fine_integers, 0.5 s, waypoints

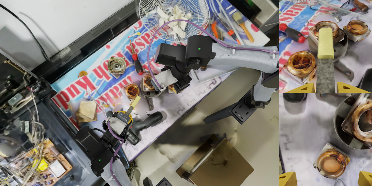R 294 -49 177, 2 21 -98, 99 -17 -2, 50. L 321 157 147, 24 -91 -34, -96 -26 2, 15. Camera 198 212 958, 18 -18 -97, -68 -73 1
29352,-4926,17711,-22820,-19163,-2244,4970,32054,15695,14702,16846,-12709,11710,1468

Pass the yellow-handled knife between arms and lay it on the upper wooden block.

28960,-8061,18523,-24529,-17239,-2699,4962,35778,20112,13947,20954,-9081,13835,0
